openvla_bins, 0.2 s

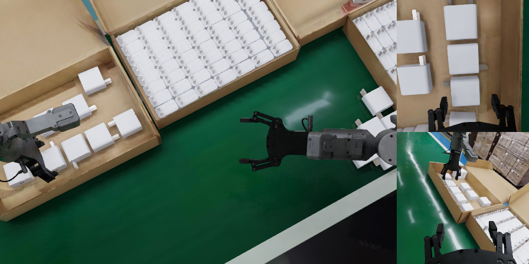R 93 17 932, -97 -3 22, 1 -100 -8, 70. L -331 59 1065, 19 21 96, 47 84 -28, 70. Camera 1097, 0 -30 -96

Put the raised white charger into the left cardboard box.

128 128 128 128 128 128 253 128 118 98 129 128 128 255
